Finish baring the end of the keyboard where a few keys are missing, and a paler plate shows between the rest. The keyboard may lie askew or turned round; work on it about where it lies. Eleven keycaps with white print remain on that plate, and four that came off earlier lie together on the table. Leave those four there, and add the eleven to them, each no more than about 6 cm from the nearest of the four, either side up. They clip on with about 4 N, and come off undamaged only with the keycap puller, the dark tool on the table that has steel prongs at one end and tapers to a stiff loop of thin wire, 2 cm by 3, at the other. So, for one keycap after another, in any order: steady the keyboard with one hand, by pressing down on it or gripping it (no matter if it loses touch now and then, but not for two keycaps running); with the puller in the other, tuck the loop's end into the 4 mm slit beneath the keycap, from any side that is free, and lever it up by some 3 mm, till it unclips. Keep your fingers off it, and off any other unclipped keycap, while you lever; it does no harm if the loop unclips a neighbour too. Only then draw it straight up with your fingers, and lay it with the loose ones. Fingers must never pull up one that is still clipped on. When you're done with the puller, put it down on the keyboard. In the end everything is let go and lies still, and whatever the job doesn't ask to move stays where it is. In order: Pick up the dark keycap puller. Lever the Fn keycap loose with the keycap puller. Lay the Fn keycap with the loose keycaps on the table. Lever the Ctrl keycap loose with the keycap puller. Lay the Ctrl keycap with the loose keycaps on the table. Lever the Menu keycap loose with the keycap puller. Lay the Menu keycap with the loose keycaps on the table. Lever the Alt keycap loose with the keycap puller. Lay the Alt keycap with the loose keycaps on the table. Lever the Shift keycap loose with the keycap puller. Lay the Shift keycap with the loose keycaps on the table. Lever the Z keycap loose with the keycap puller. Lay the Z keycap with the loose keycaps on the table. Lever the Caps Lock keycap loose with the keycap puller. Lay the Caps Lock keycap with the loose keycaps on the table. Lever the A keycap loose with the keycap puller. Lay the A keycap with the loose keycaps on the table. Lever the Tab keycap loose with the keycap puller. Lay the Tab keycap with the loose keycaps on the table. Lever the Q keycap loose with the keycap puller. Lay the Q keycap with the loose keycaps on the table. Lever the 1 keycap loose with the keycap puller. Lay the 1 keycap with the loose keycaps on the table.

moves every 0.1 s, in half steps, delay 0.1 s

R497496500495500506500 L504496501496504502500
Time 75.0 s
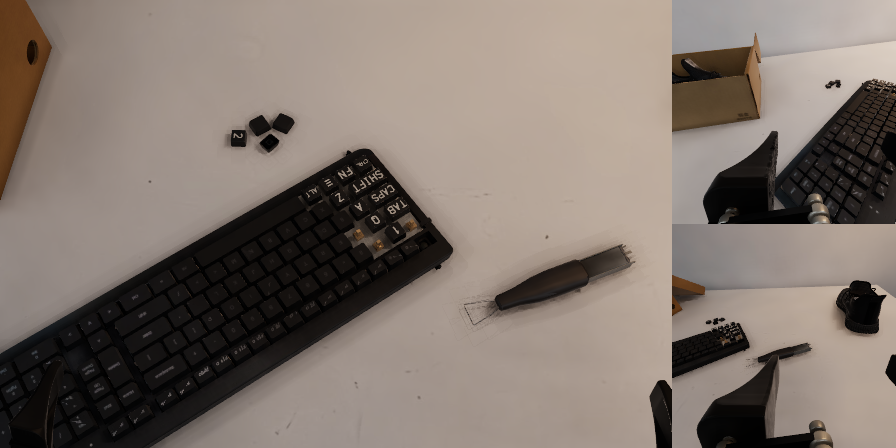C563 R566632288489532594599508509100 L434636296516535592598508479100

R493492502487502512500 L510494501492506506500
R489484504476504521500 L516488503484512510500
R485476505469504526500 L523484507481516513500
R481474510465506531500 L529482510478518513500
R481476513464508532500 L532482512478520513500
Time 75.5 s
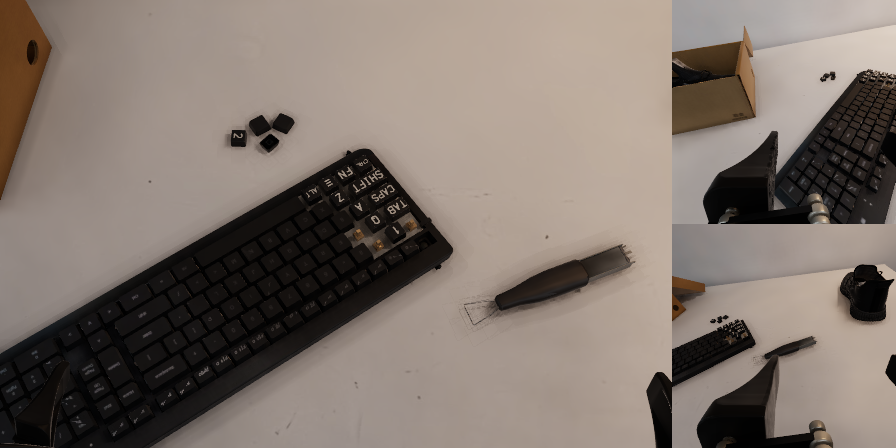C563 R564630289487543590598519505100 L437634296520544588596511473100

R480478517464510532500 L534484516478522513500
R480480520462512531500 L537486519478522513500
R480482523461514529500 L538490523478524510500
R480484525462516528500 L541492526478524510500
R482490529460518524500 L544494528479526508500
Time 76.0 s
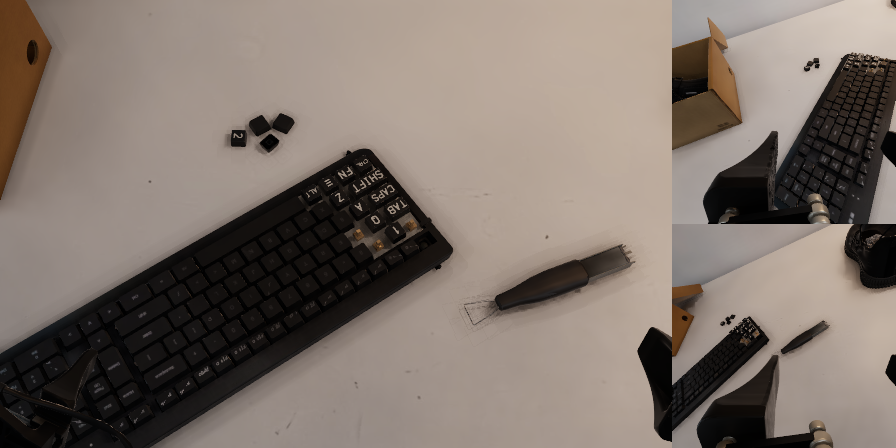C563 R561626292482561577591539490100 L443632300526559577589516457100

R485494532460520521500 L544494531478526507500
R485498535460520518500 L546498535479528506500
R484502536461520517500 L548502537479528506500
R483506538460522515464 L549508541480528504500
R483510538461524514464 L552512543482526503500
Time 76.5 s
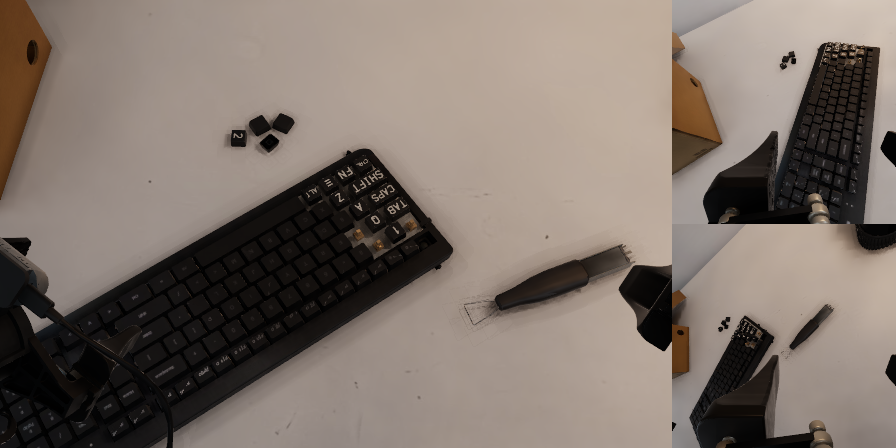C563 R557625299481578560581547465094 L452631306535571561578513439100

R484514539461524511477 L557520545482528503500
R483518541460526510495 L560524547483528501500
R483524541461526508500 L562532547483530501500
R483528541461528505500 L562538547483530498500
R483536541462528504500 L559548544486528498500
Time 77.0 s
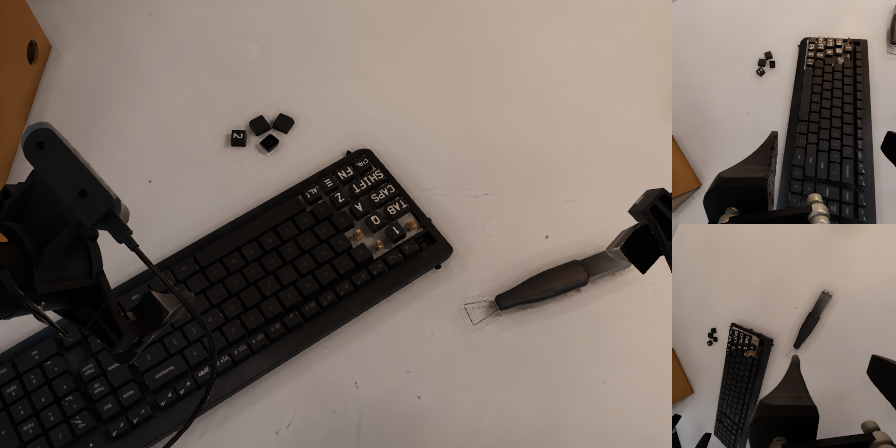C563 R554629307483590540569539439065 L462637316543579544565506425100

R483538541460528502500 L556556539487526497500
R483546538462530501500 L540540524493516496500
R483552538462530498500 L523518513495508496500
R484558534464530495500 L512502508
R485558529467528492500 L509498505
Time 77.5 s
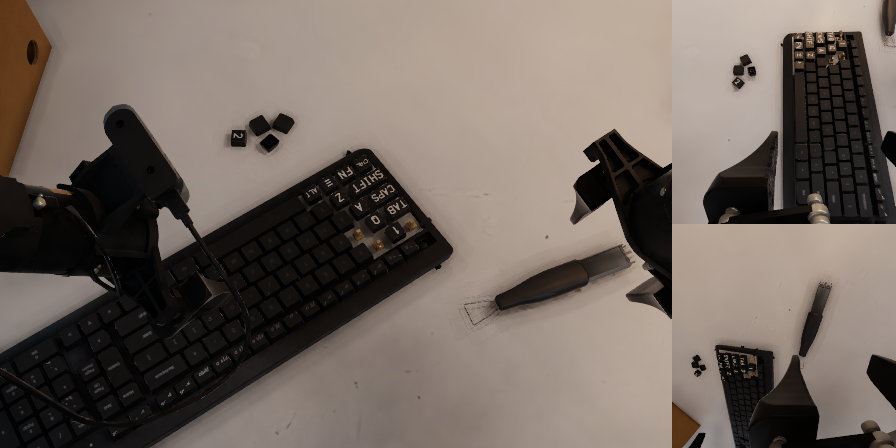C563 R550638316488598518553522418065 L470645322548581532555501416100

R488546519474522493500 L507500504
R492540512481516494500 L507500501
R495534509486512495500 L506500502
R496532507488508495500 L504498501
R496528505488506495500 L503500500
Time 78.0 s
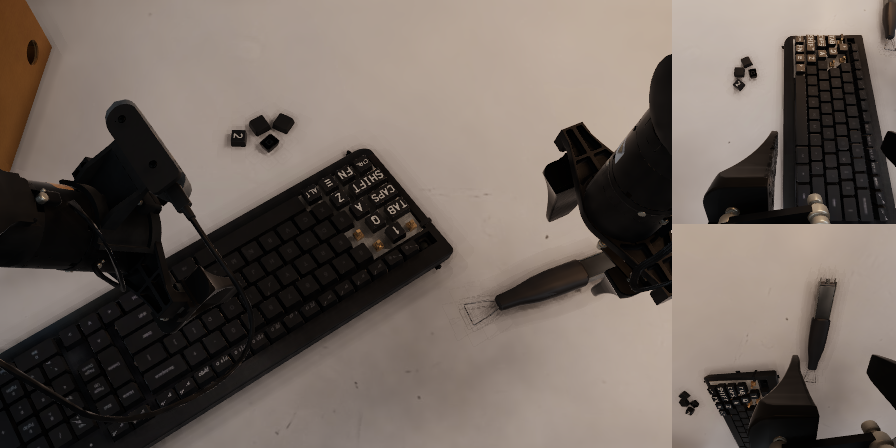C563 R548647320492600505541508409065 L470645322549581532556500417100

R497524503491506495500
R497520503493504496500
R497518503493504496500
R497518503493504496500
R497518503493504496500
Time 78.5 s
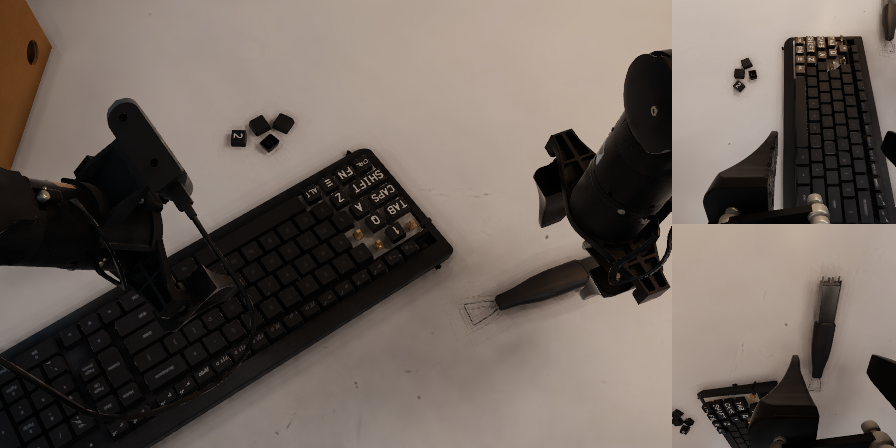C563 R547651321494600500537503407065 L470645323549581532555500417100

R499512502494502498500
R500506500
hold
hold
hold
hold
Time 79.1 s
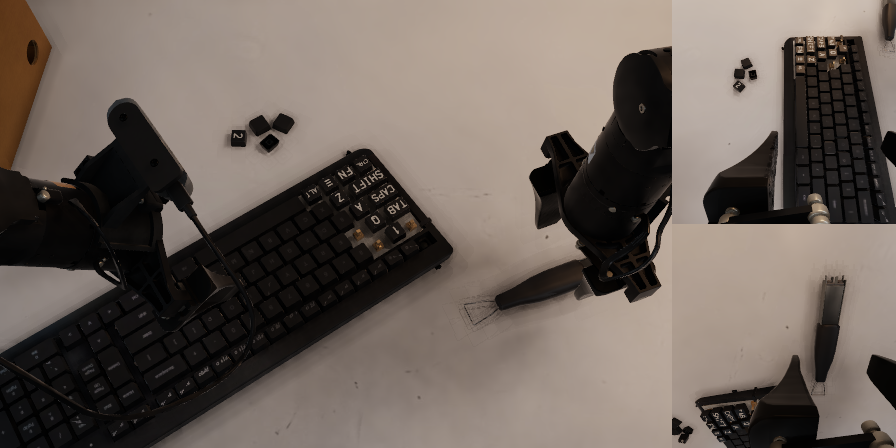C563 R547653322494600498535500406065 L470645323549581532555500417100

hold
hold
hold
hold
R498528496500500500479
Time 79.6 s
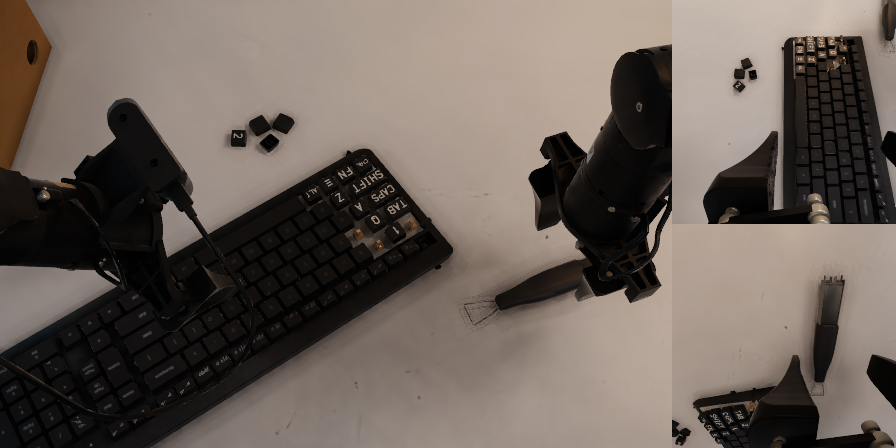C563 R547654321495600497536499407065 L470645323549581532555500417100

R499558492500500500479
R499556492500500500489
R498552496
R497542500
R499536502
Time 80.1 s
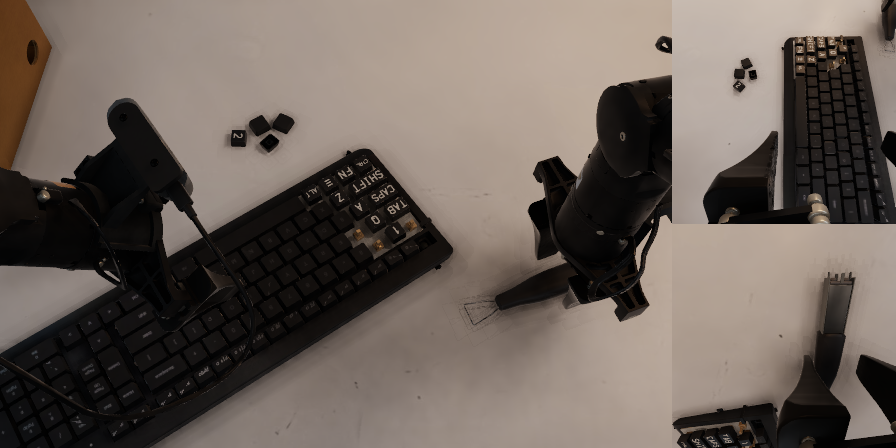C563 R547661320496600496536498407044 L470645323549581532555500417100

R499530502
R497520500
R497512500
R497508497
R497506497
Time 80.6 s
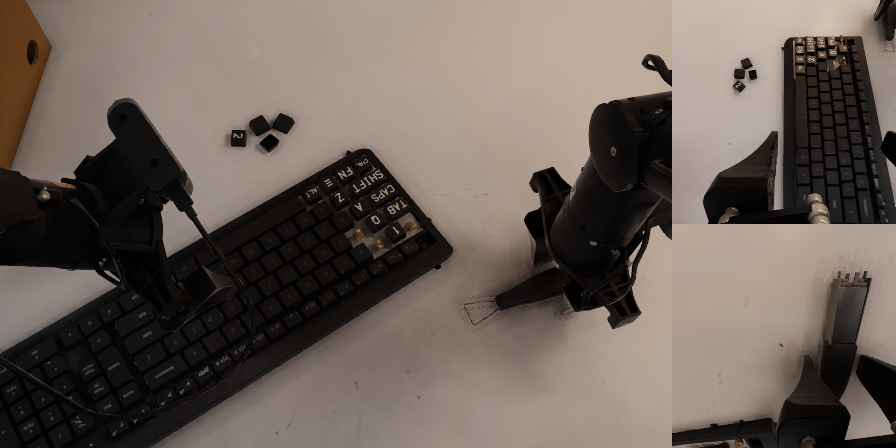C563 R547665320496600497535498406044 L470645323549581532555500417100

R497506497502500501460
R497504497502500501460
R498504499502500501470
R498502499502500501477
R498502499502500501477
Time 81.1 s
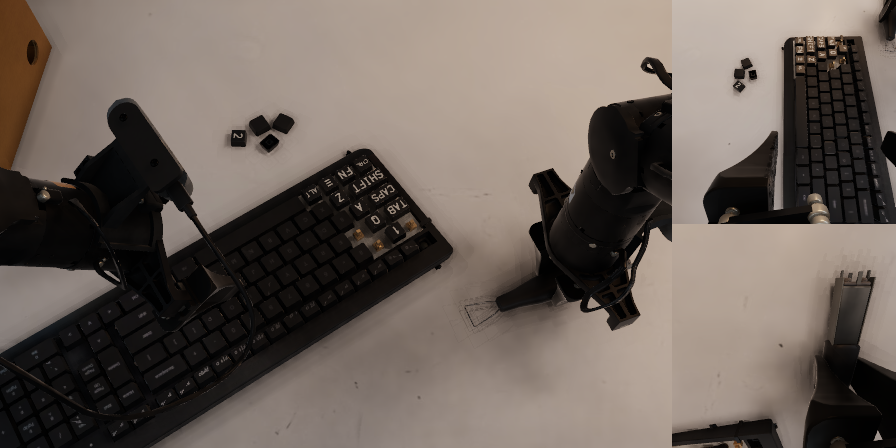C563 R547666320496600497536499407024 L470645323549581532555500417100

R498502499500500500477
R493482508502496501490
R490460515503490500490
R475444534508476499490
R465432552514464499490
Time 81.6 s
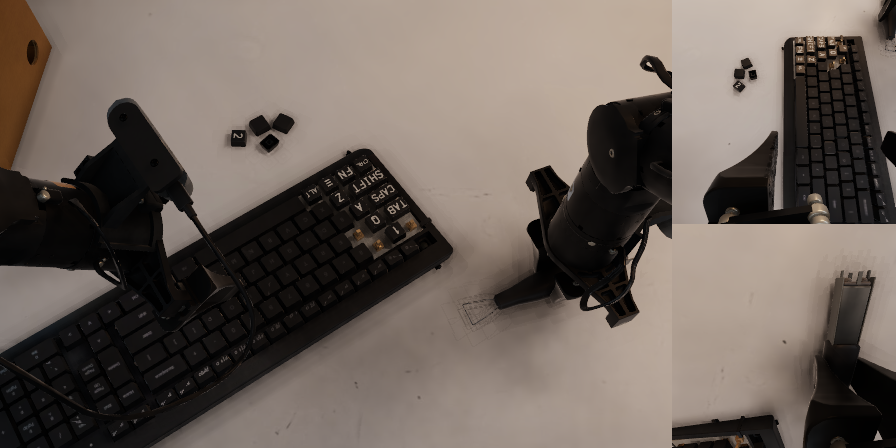C563 R546664321496600498538500408024 L470645323549581532555500417100

R460436561520456499490
R461446562520454496490
R461458559519452493490
R461466556518452492490
R458468556518452492490
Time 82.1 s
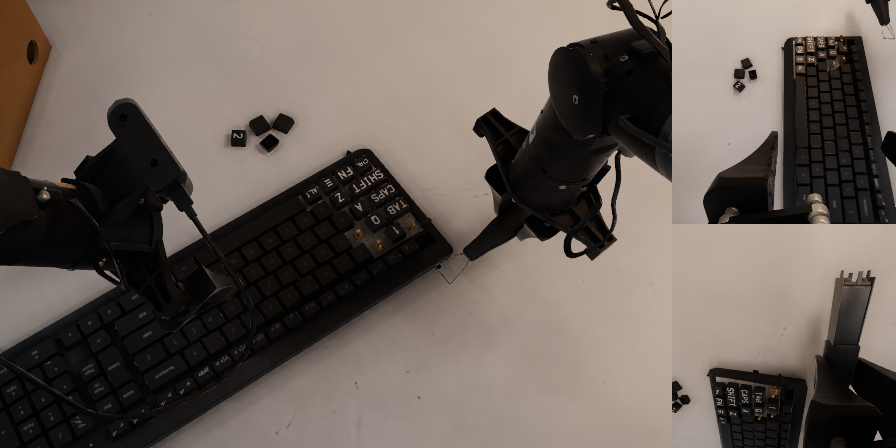C563 R537655333494599510563511423024 L470645323549581532555500417100

R458470556519452493490
R455470557519454493490
R454472555519454493490
R451472556521454492490
R450472554522452493490
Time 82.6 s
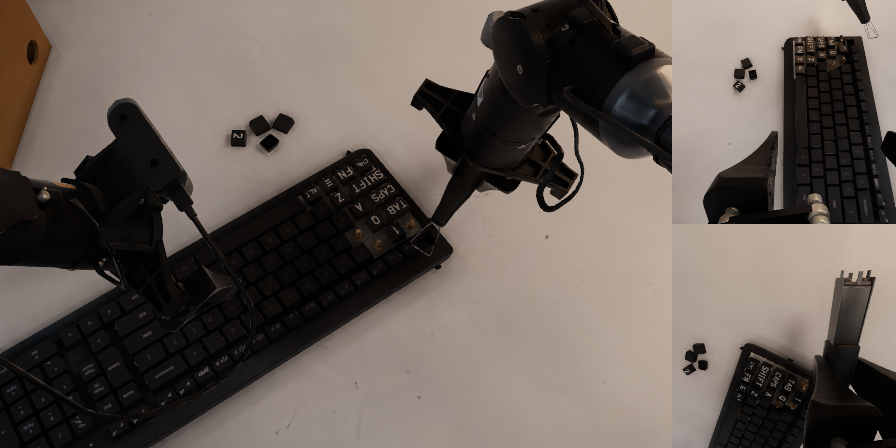C563 R527652343492598519584517449024 L470645323549581532555500417100

R447472554524452491490
R445470556525454493490
R443470556526454491490
R441470555526454491490
R441470555528454493490
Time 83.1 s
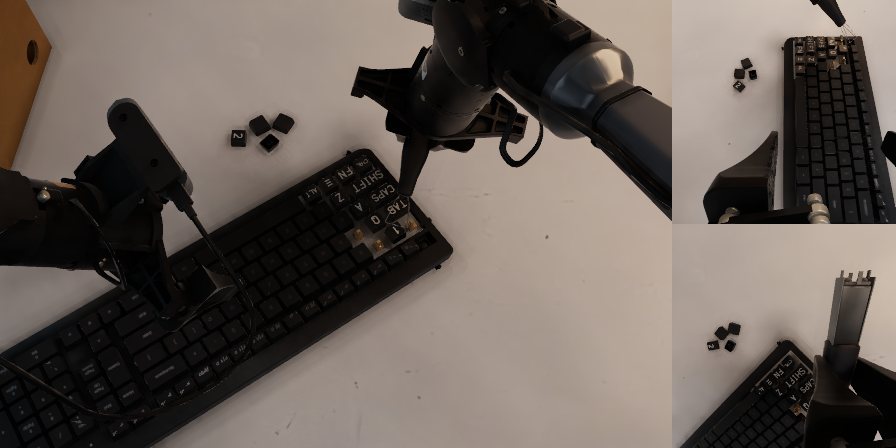C563 R515650352488595527597518481024 L470645323549581532555500417100

R441470552528454493490
R441468552528454493490
R441468549528454493490
R441468546528456493490
R440468543528456493490
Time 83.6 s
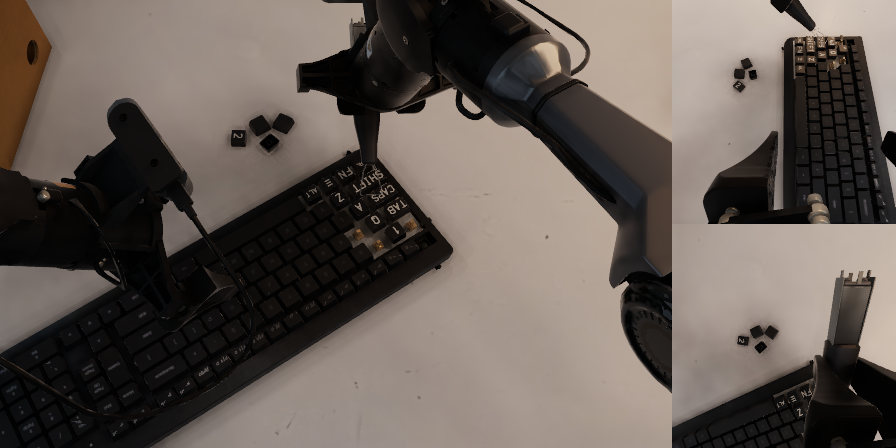C563 R503649360481591536598514515024 L470645323549581532555500417100

R458472532522470496490
R462472531522474496490
R464474529520476496490
R465472531520474496490
R475474523515482498490
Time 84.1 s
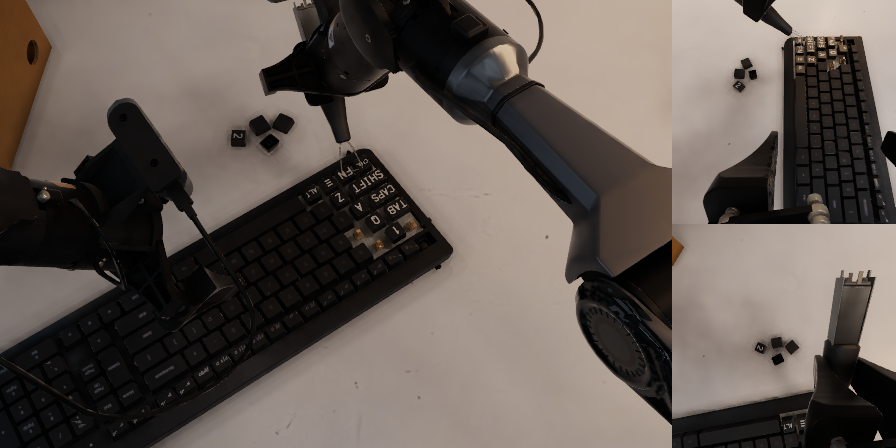C563 R494648365476588541592508538024 L470645323549581532555500417100

R480478520514484499490
R481482518514486499490
R481482518514486499490
R480482517513488501490
R478482518513488501490
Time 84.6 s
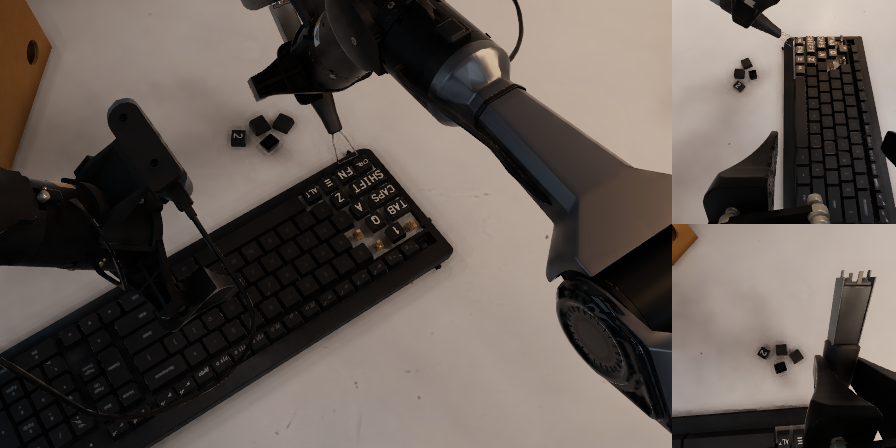C563 R491649367474586543587502549024 L470645323549581532555500417100

R478480518513488503490
R483478517511490502490
R487476512510494504490
R491474511507498504490
R494474510506500505490
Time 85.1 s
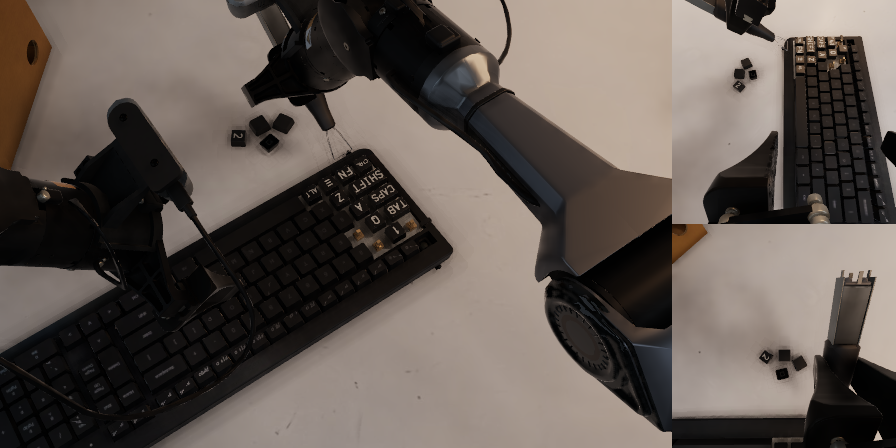C563 R489650369472585545584499555024 L470645323549581532555500417100

R495476509505500504490
R495474509505500504490
R496478507
R499488504
R500494500
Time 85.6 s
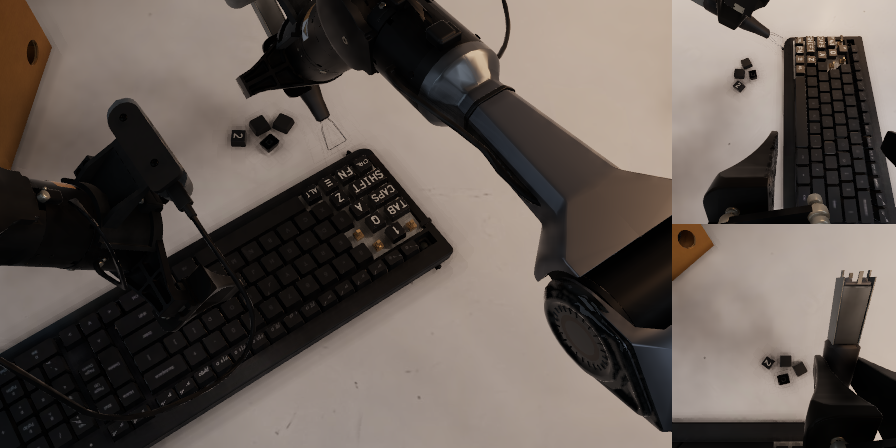C563 R487648370470583547584499555024 L470645323549581532555500417100

hold
hold
hold
L518504495499494504460
L536508489496488507460
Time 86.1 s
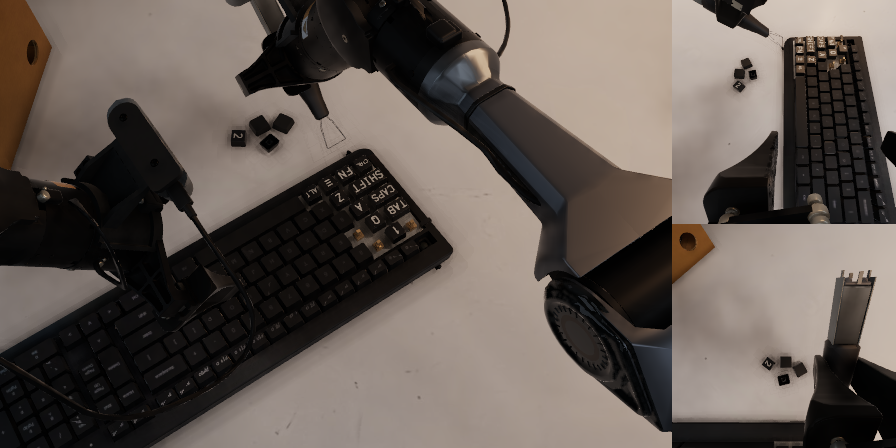C563 R487647370470583547584500555024 L471645322549581532555500417093

L557518486496480507460
L562520490498476506461
L559518496500476503473
L537508503503482500489
L530506508504484498500
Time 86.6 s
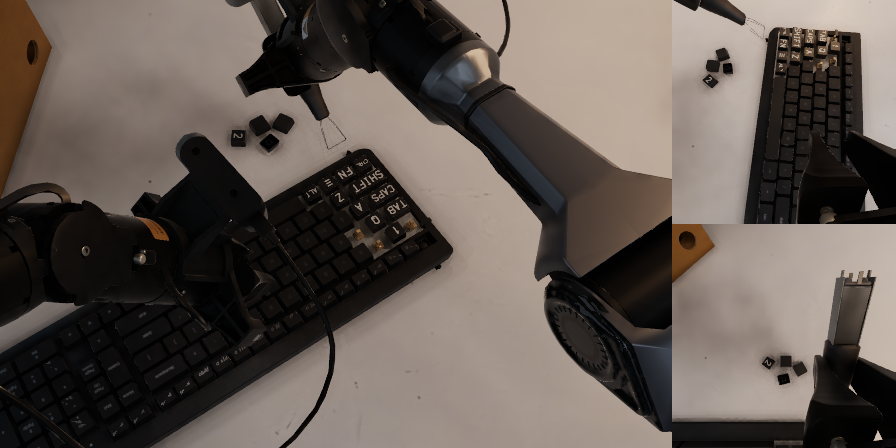C563 R487648370470583546584500555024 L481650317541585532564499423028

L527506508506488500500
L529510507504488498500
L526508507506490500500
L523504510504490498500
L522500509505492497500
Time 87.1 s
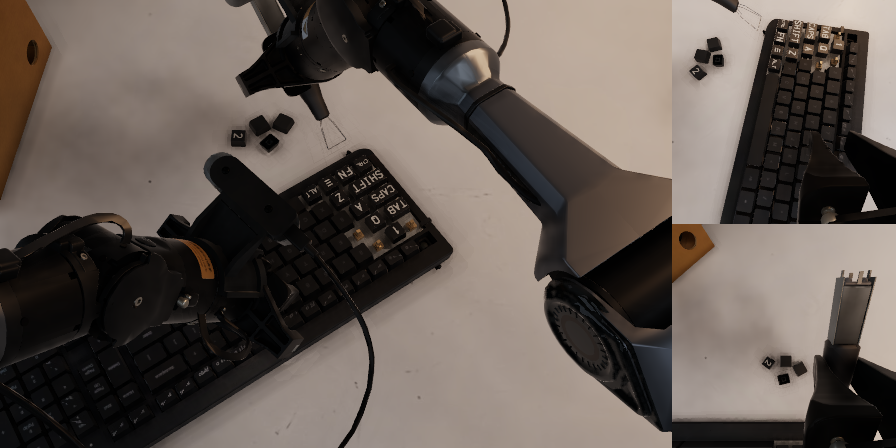C563 R487648370470583546584500555024 L486654316537586535570500428027

L522498511505494497500
L523498510505494497500
L523498510505494497500
L520494510505496497500
L516490512507498495500
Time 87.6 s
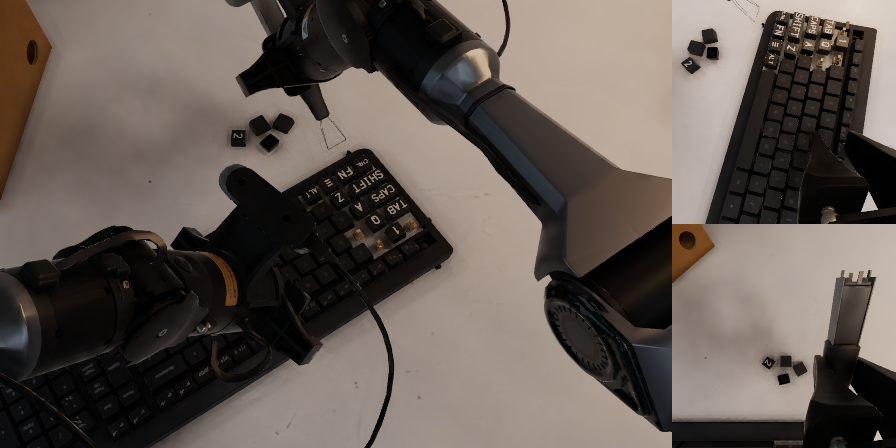C563 R487648370470583546584500555024 L488657316534587536573500432027

L514488512507500495500
L512486511505500494500
L511488509504502495500
L511488509504502495500
L508490509
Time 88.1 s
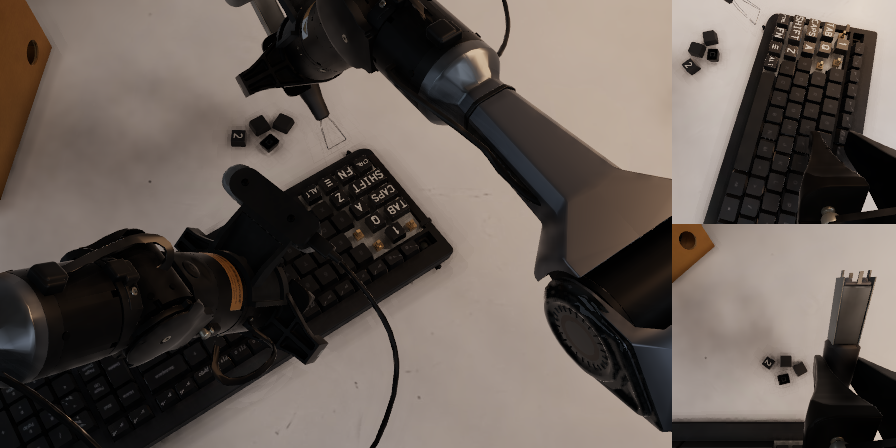C563 R487648370470583546584500555024 L489657316534586538574501432027

L506492508
L502496504
L500498503
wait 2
R506504490 L499510504
R511506478 L498520506
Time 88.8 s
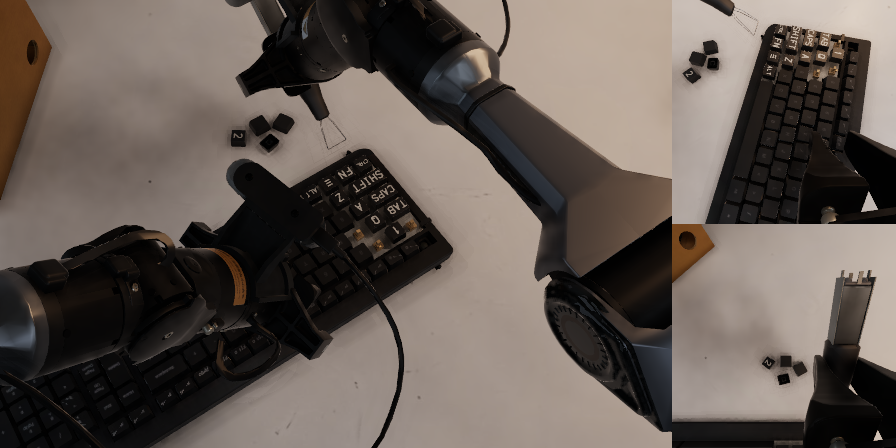C563 R488647370470583546584500555024 L490656317535585539573500432027

R511512478498502499490 L497528503
R509514484 L494530495
R505518491 L489532488
R503520497 L486532485
R504518498 L489524488
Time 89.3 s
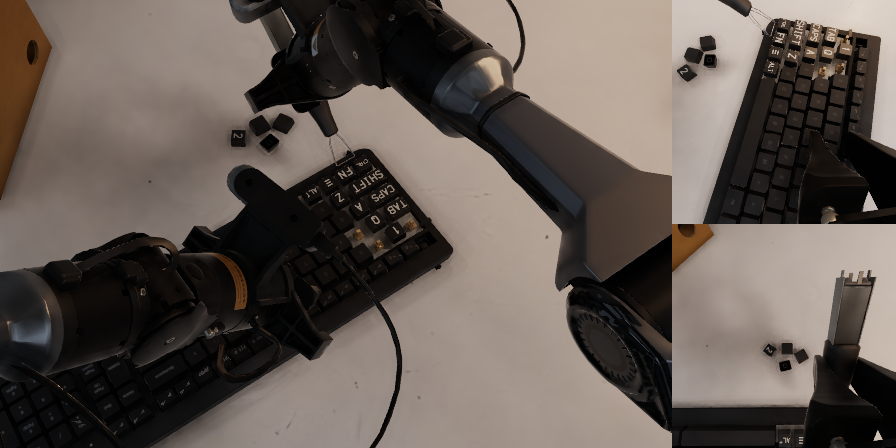C563 R490649366471584545584500554024 L490659318537584540573500432027

R504516495501500498490 L489520488
R504514495 L486522488495498506500
R504512495 L485522487495498506500
R505514494 L486520485495500506500
R505516494 L486520485495500506500
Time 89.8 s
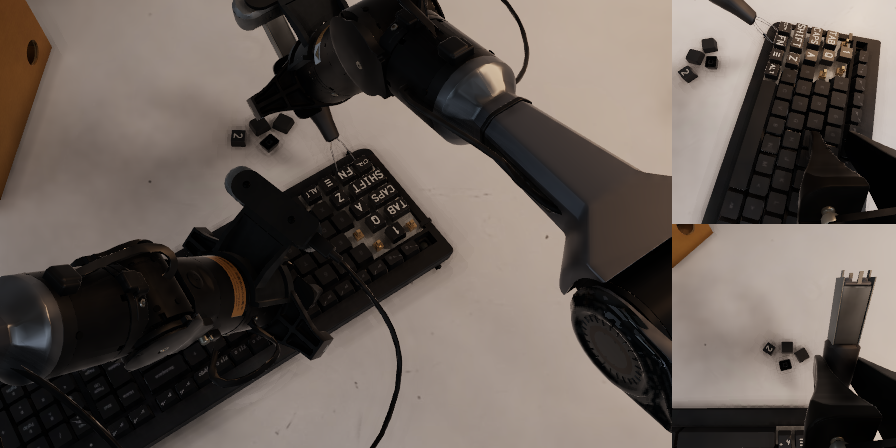C563 R490650365470584546584500554024 L490659318538583541574500433027

R505516494 L486520485496500507500
R507518495 L488520487495500506500
R510518498489498509490 L488518487495500506500
R514518502480498520490 L488518487496502507500
R519518503474498530490 L486520485495502509500
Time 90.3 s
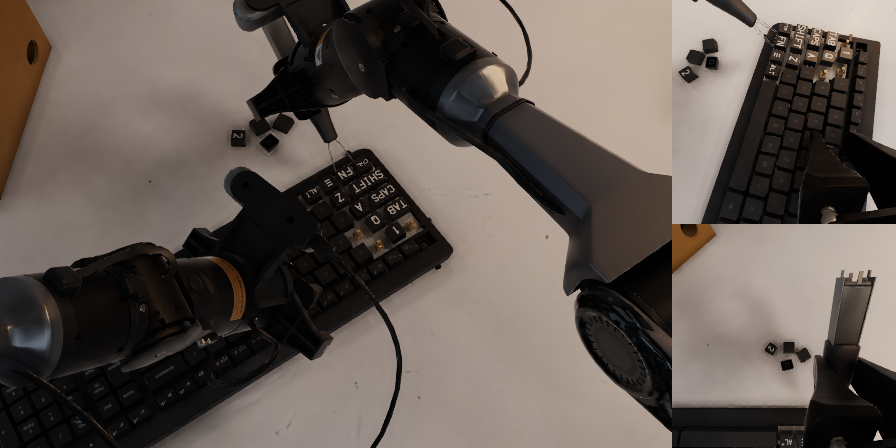C563 R489650365467583545584504555024 L490659318538583542574500433027

R525518508471498533490 L488518487495500506500
R517520505479498521490 L489516488495500506500
R510524498486498509490 L489516488495500506500
R498522496501498490490 L491514489496500505500
R492520493510498477490 L491514489496500505500
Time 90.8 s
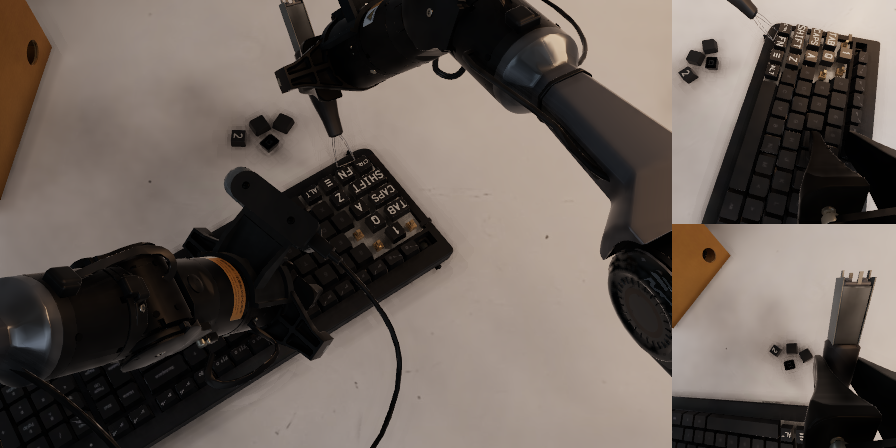C563 R492649367453581535581524553024 L490659318538583542574500433027

R494520495511500475490 L492512491
R491518498511500475490 L492512491496500505500
R492514503511500478490 L492512491496500505500
R491512508513502477490 L492512491496500505500
R493516508511502478490 L492512491
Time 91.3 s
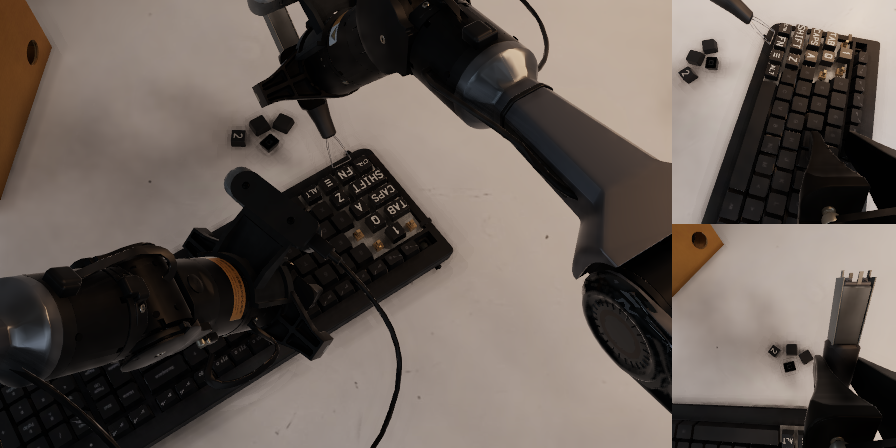C563 R489649366464583542583509555024 L490659318538583542574500433027

R499520504506502484490 L492512491496500505500
R504520501501500490490 L492512491496500505500
R507520501498500493490 L492512491496500505500
R509518502 L492512491496500505500
R507518504 L492512491496500505500
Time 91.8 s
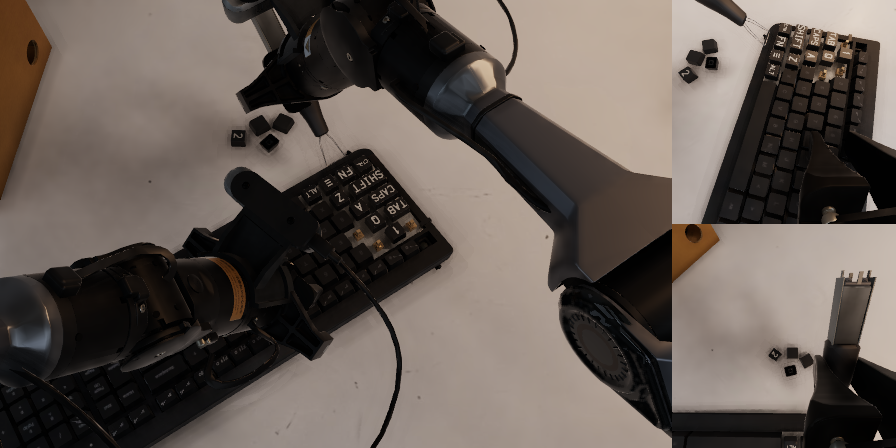C563 R487649366469584545584502555024 L490659318538583542574500433027

R506516502 L492512491496500505500
R504510501 L492512491496500505500
R504504501 L492512491496500505500
L492512491496500505500
L492512491496500505500
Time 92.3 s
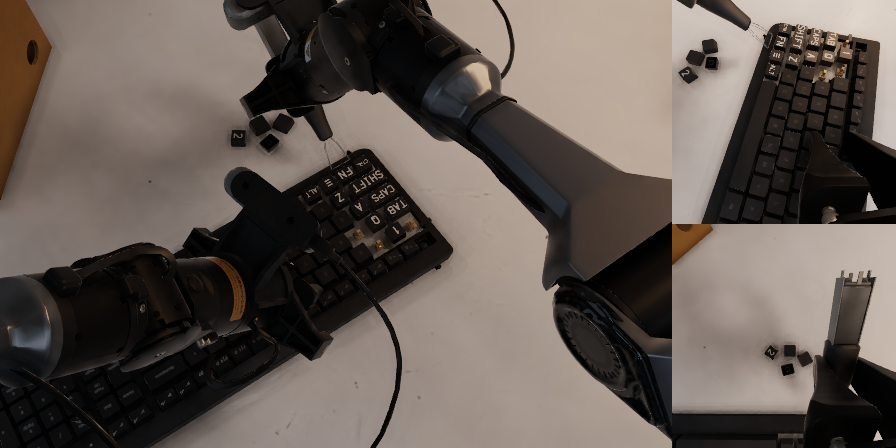C563 R488651366471585545584500555024 L490659318538583542574500433027

L492512491496500505500
L492512491496500505500
L492512491496500505500
L492512491496500505500
L492512491496500505500
L492512491
R501502498 L492512491496500505500
R504504495 L492512491496500505500
R504502495 L492512491496500505500
R503498497 L492512491496500505500
R504498495 L492512491496500505500
R504500495 L492512491496500505500
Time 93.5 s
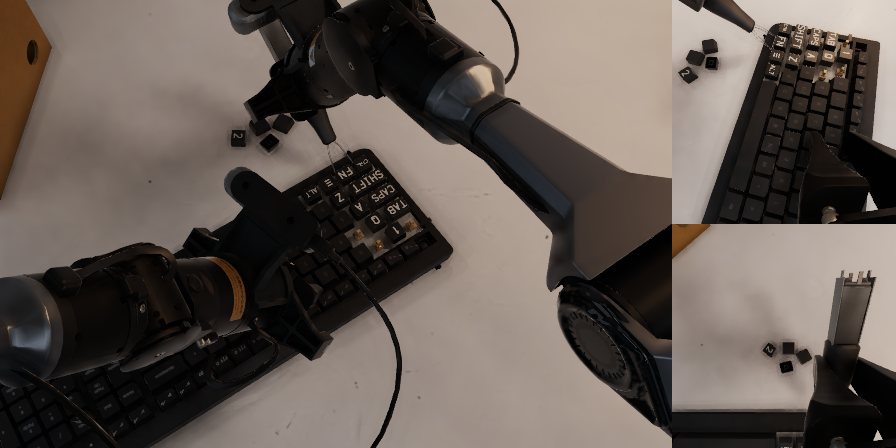C563 R489652366471585545584500555024 L490659318538583542574500433027

R504500493 L492512491496500505500
R504500493 L492512491496500505500
R505502491 L492512491496500505500
R506502490 L492512491496500505500
R506502490 L492512491496500505500
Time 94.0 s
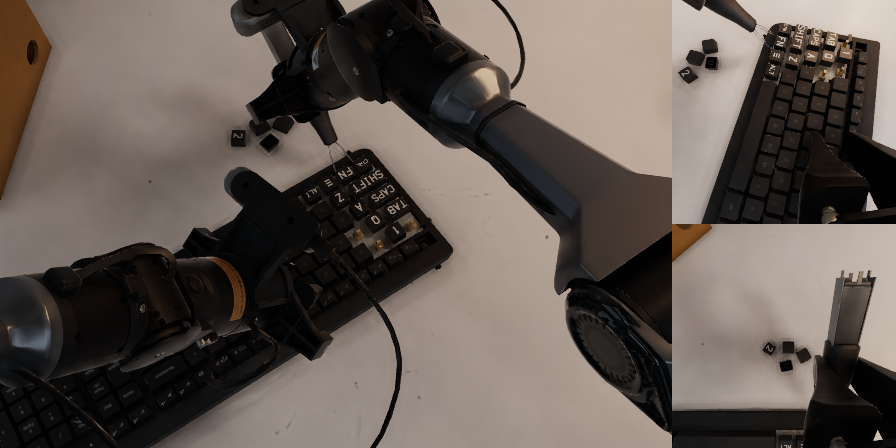C563 R489652365470584546584500555024 L490659318538583542574500433027

R505502494 L492512491496500505500
R503502497 L492512491496500505500
R503502497 L492512491496500505500
R503502497 L492512491496500505500
R501502496 L492512491496500505500
R503502497 L492512491496500505500
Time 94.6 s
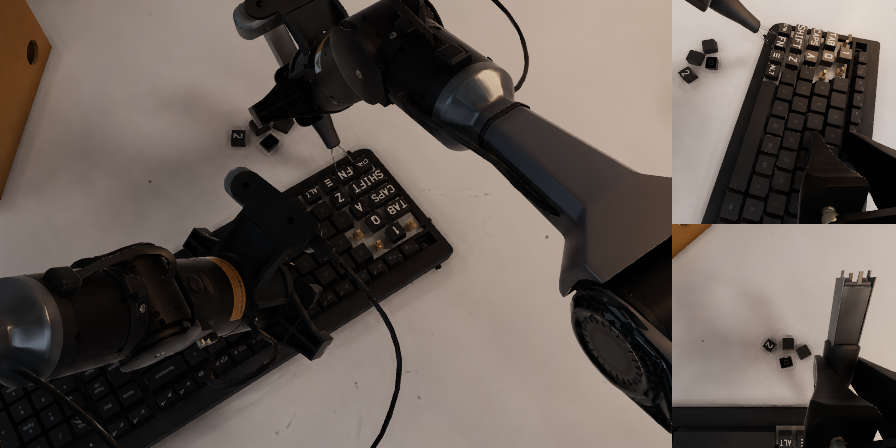C563 R490652365471584545584500555024 L490659318538583542574500433027

R503502497 L492512491496500505500
L492512491496500505500
L492512491496500505500
L492512491496500505500
L492512491496500505500
L492512491496500505500
L492512491496500505500
L492512491496500505500
R506502502492500512490 L492512491496500505500
R512500505483500525490 L492512491496500505500
R516500509477500535490 L492512491496500505500
R516502509474498538490 L492512491496500505500
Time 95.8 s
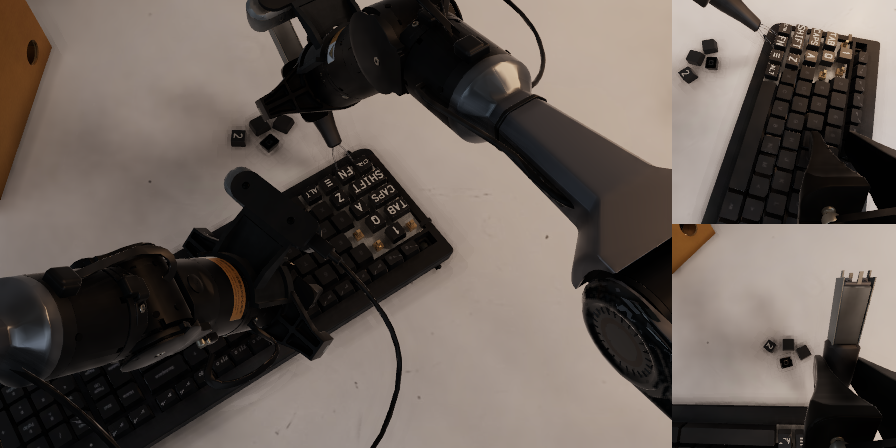C563 R491652365464583542584509554024 L490659318538583542574500433027

R509502505483496525490 L492512491496500505500
R502504501491496513490 L492512491496500505500
R490502496505496491490 L492512491496500505500
R483502495513496477490 L492512491496500505500
R484500497514498478490 L491512492496500505500
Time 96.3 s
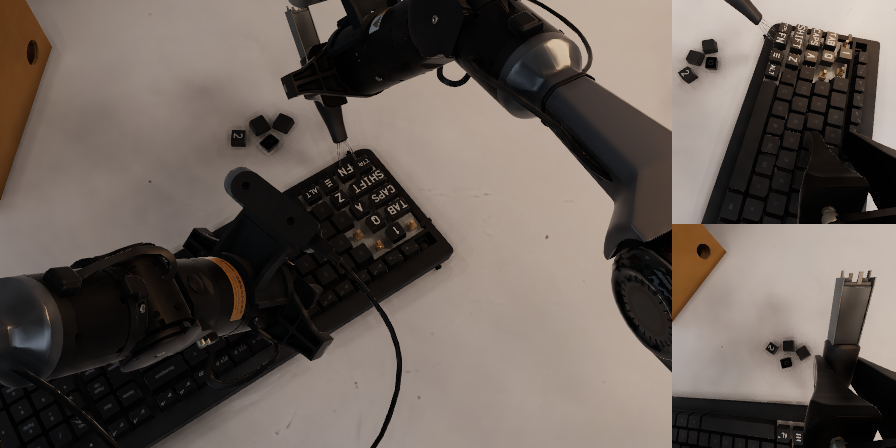C563 R493651366454581536582523552024 L490659318538583542574500433027

R483498501516498476490 L491512492496500505500
R480496504514500481490 L492512491
R478496507514500481490 L492512491496500505500
R478494510517500480490 L492512491496500505500
R482494511513500488490 L491512492496500505500
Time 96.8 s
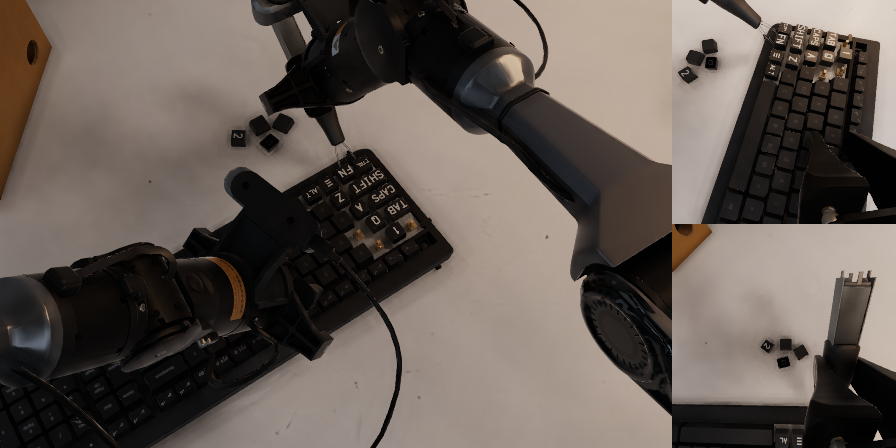C563 R491652366468585542584506554024 L490659318538583542574500433027

R482492511510498495490 L491512492496500505500
R484492510507498501490 L492512491496500505500
R485490511507498501490 L492512491496500505500
R485490511507498501490 L491512492498500506500
R485490511507498501490 L492512491498500506500
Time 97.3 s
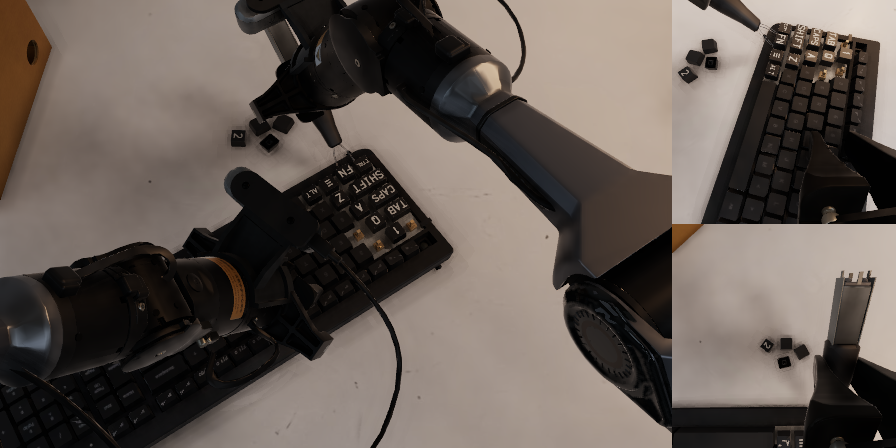C563 R490652365472586543584501554024 L490659318538583542574500433027

R489492509506498502490 L492512491496500505500
R492496506 L491512492496500505500
R493496505 L491512492496502505500
R495496503 L492512491496500505500
R495496503 L492512491496500505500
